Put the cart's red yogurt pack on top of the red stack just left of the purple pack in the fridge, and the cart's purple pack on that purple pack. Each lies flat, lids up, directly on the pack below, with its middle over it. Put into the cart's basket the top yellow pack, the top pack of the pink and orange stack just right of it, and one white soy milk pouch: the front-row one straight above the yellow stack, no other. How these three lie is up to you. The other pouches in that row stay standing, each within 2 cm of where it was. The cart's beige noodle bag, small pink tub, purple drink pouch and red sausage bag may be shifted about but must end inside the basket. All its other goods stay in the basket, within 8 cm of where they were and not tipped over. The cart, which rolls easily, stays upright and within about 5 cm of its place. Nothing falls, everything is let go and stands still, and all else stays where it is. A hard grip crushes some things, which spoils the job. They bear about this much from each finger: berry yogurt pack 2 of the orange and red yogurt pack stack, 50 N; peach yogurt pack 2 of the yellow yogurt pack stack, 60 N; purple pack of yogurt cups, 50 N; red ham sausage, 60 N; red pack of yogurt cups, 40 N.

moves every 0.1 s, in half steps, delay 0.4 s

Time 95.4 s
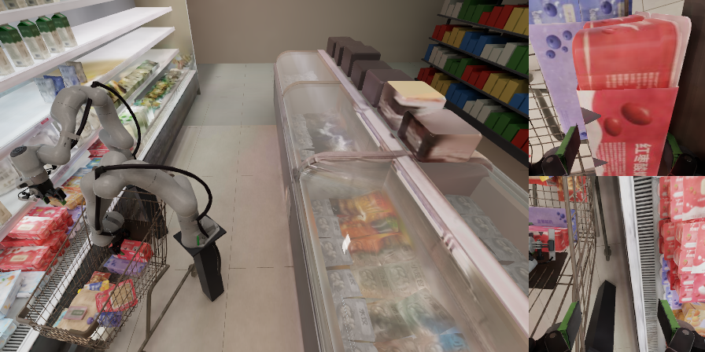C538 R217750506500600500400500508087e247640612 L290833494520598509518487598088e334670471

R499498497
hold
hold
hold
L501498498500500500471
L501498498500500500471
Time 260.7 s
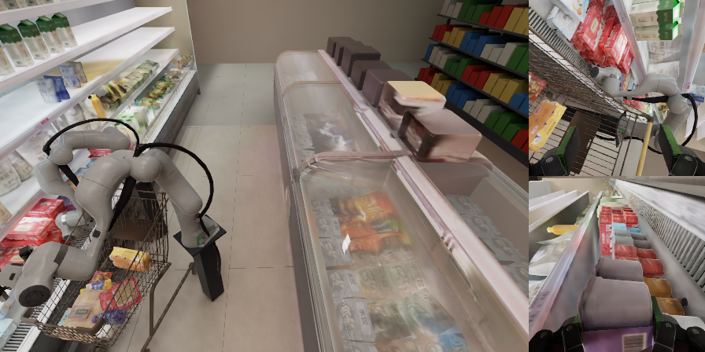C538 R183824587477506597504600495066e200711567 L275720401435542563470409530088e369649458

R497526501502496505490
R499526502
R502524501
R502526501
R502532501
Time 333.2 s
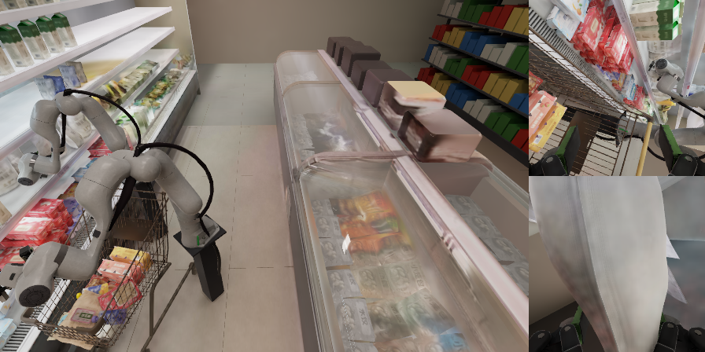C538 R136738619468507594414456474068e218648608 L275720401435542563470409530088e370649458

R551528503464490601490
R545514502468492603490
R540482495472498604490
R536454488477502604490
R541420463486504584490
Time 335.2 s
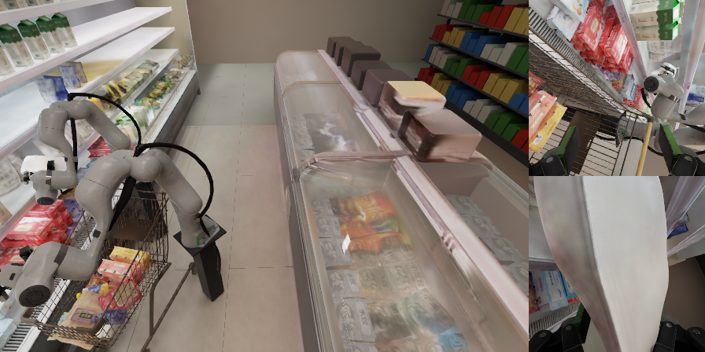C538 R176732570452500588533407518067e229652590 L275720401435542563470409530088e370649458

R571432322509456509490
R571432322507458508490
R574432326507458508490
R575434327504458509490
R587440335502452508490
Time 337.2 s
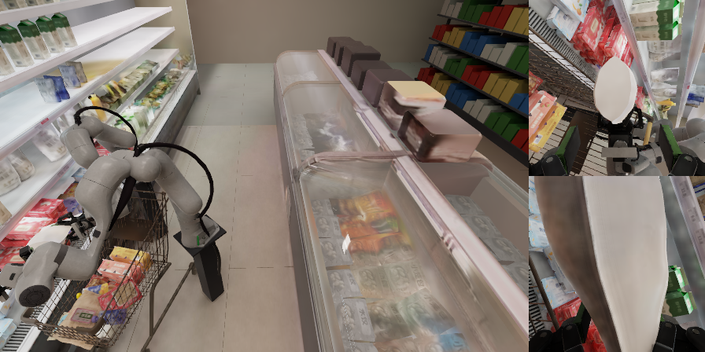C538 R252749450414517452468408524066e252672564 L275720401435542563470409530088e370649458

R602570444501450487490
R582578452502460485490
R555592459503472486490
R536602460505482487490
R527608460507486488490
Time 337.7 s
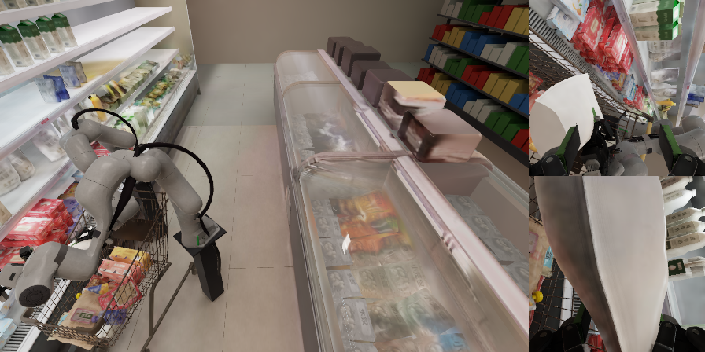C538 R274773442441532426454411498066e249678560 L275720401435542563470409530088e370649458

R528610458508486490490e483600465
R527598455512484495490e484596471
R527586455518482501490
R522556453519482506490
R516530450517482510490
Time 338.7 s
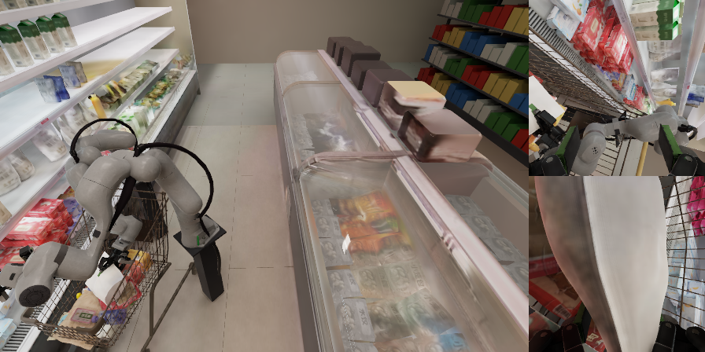C538 R281829442460558429453421461066e246709549 L275720401435542563470409530088e370649458

R527518476505490503490
R529512480504492500490
R535508483504492500490
R536502484503492499490
R536500484503492499490
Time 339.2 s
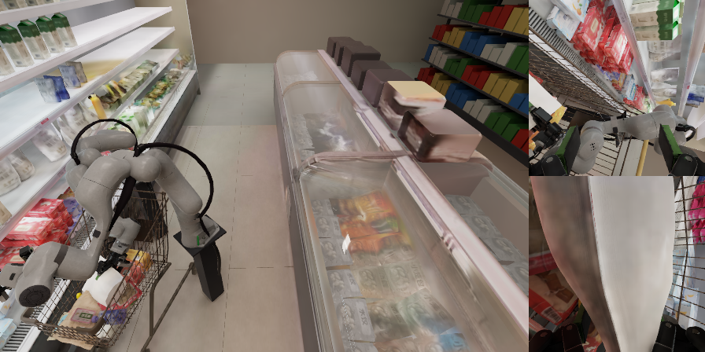C538 R278830439460558429459420457066e246711549 L275720401435542563470409530088e370649458

R536500485503492499490
R536500485503492499490
R536500485503492499490
R536500485503492499490
R535500487503492499518
R534500492504492500518
R531502497507490499518
R528504507507490499514
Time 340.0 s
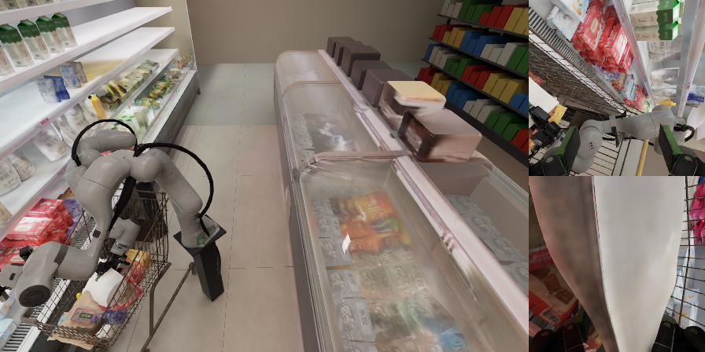C538 R278831439460558429460419456064e246713549 L275720401435542563470409530088e370649458

R531508526511490497500
R532504538515490497500
R540496556521490496500
R544488573526490494500
R548472583530490491500
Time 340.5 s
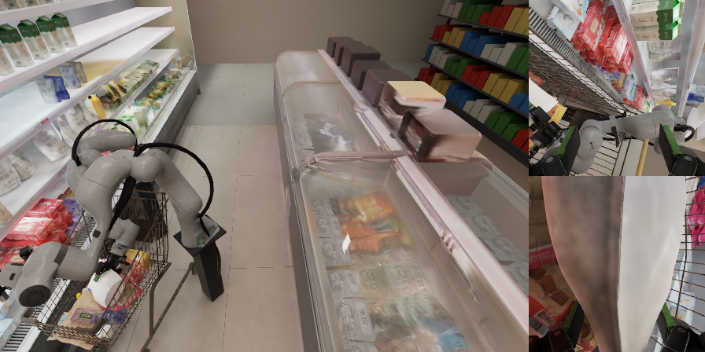C538 R279830438460558429463419454081e246712549 L275720401435542563470409530088e370649458

R546454587533490491500
R543426583534490489500
R543400579532490488500
R532366566526490489500
R518338554521492491500
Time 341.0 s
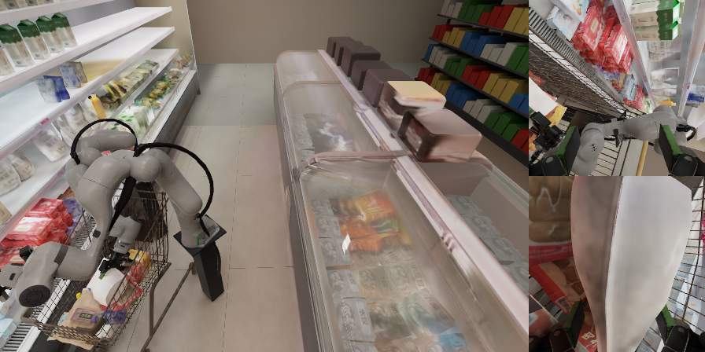C538 R283832445464567435464426443082e245708550 L275720401435542563470409530088e370649458

R493316542515498494500
R472310537509502496500
R461308538506504497500e449364575
R455310539505504498500e454370582
R452312549506506501500
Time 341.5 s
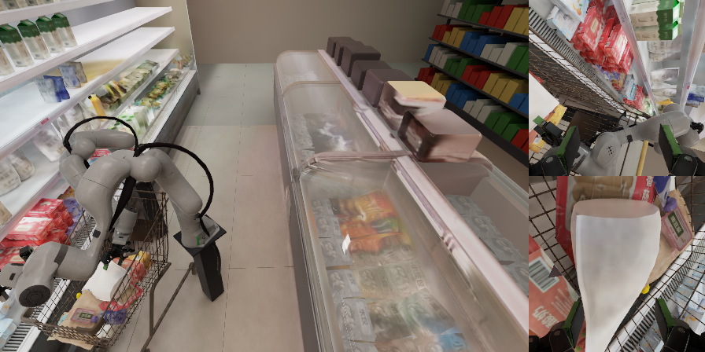C538 R289815453470579447461439431082e239694554 L275720401435542563470409530088e370649458

R447312558504508505500
R446314564503508506500
R445318570501508507500
R452350567500506509500
R457384561501504510500
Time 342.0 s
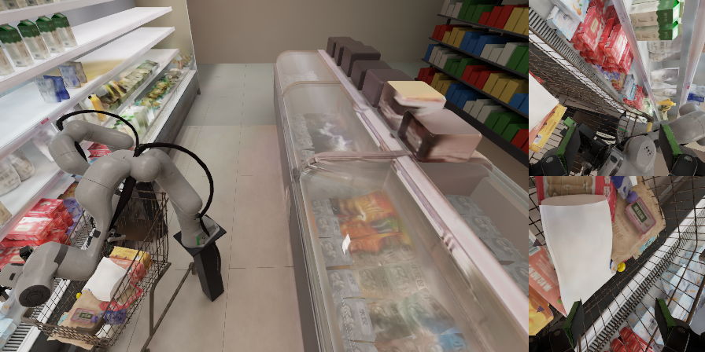C538 R282783455471582451454443432082e232675565 L275720401435542563470409530088e370649458

R473430549501502510500
R486460538502500508500
R496476528502498505500
R501482523
R500480521
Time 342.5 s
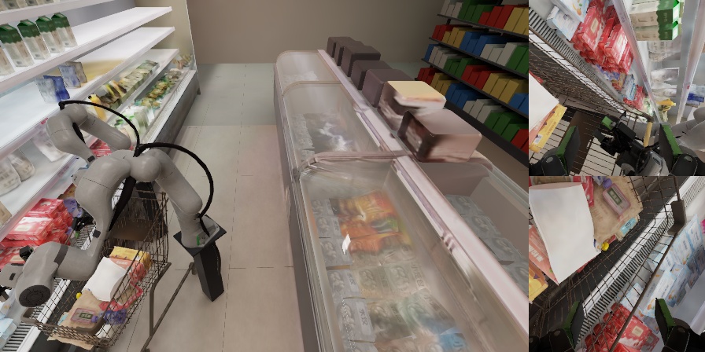C538 R274760461468582452451443434082e230660578 L275720401435542563470409530088e370649458

R501478519
R498478517
R495480513
R495486509
R498494503
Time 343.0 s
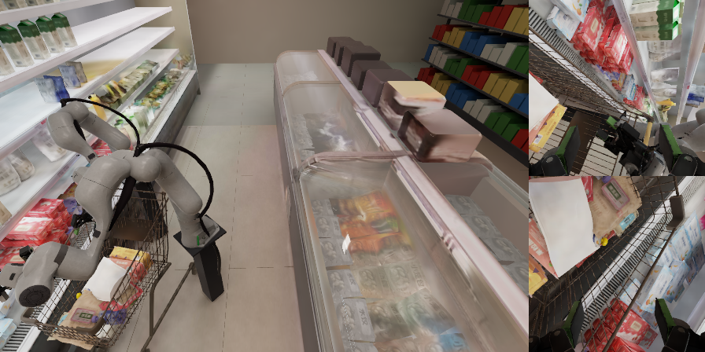C538 R274758463467582453451443434082e230657582 L275720401435542563470409530088e370649458

hold
R502502497
R503504495
R503504495
R503504495
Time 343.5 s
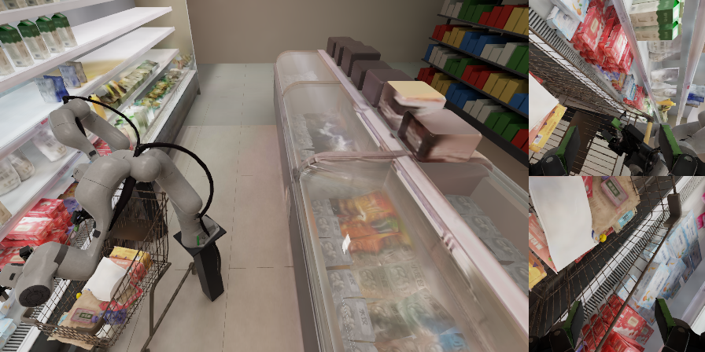C538 R273756465465581453453441434082e231655584 L275720401435542563470409530088e370649458

R503504495
R503504495
R503504495
R503504495
R503502495
R505502496
R505502496
R505502496
R505502496
R505502496
R505502496
R505502496
R504502497
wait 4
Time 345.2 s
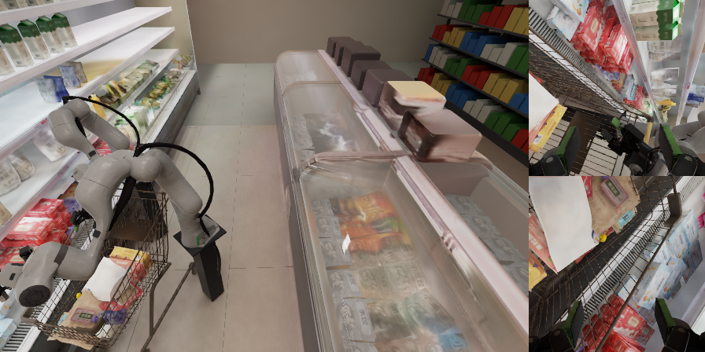C538 R273756465466581453452442434082e231655584 L275720401435542563470409530088e370649458

hold
hold
hold
hold
hold
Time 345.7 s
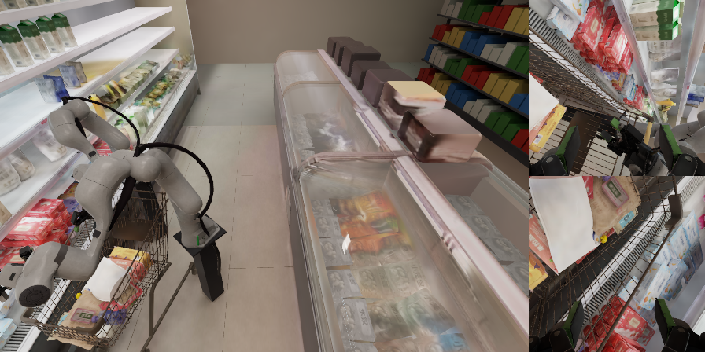C538 R273756465466582453452442434082e231656583 L275720401435542563470409530088e370649458

hold
hold
hold
hold
hold
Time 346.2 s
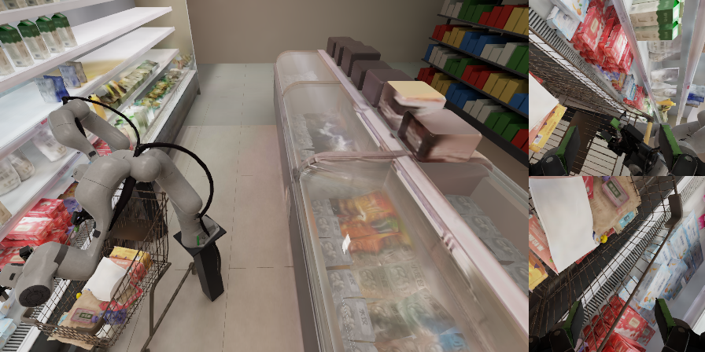C538 R273756465466582453452442434082e231656583 L275720401435542563470409530088e370649458

hold
hold
hold
hold
hold
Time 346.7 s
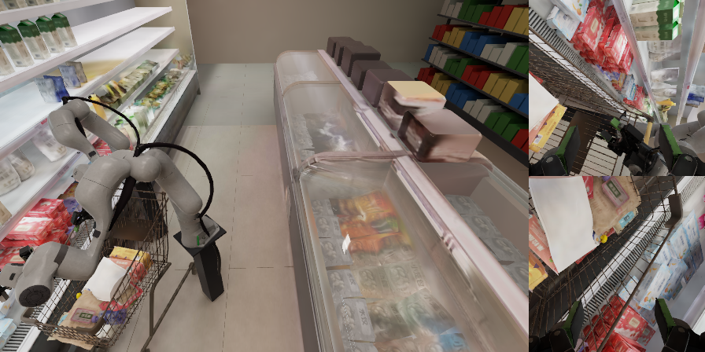C538 R273756465466582453452442434082e231656583 L275720401435542563470409530088e370649458

done
